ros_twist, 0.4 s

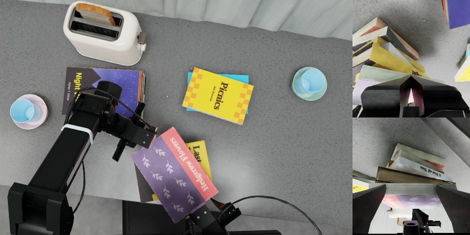R 128 -91 153, 49 34 -80, -56 83 2, 83. L 328 60 142, -30 -60 -74, 90 -43 -2, 0. Camera 310 -9 961, 10 -2 -99, -1 -100 2

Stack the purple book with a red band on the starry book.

right_twist: {linear: {x: 0.100, y: 0.022, z: 0.102}, angular: {x: 0.06, y: -0.16, z: 0.39}}
right_gripper: {position: 0.084}
left_twist: {linear: {x: 0.050, y: 0.029, z: 0.090}, angular: {x: -0.07, y: 0.04, z: 0.24}}
left_gripper: {position: 0.000}
